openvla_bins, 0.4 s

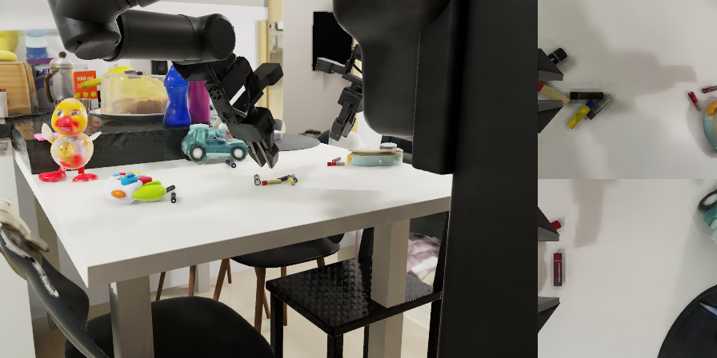R 184 -117 1330, -33 86 39, 46 -21 86, 53. L -4 -43 1092, 33 70 63, 80 14 -58, 19. Camera 272, 0 -97 -23

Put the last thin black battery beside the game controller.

128 128 128 128 128 128 127 142 136 148 128 128 128 47
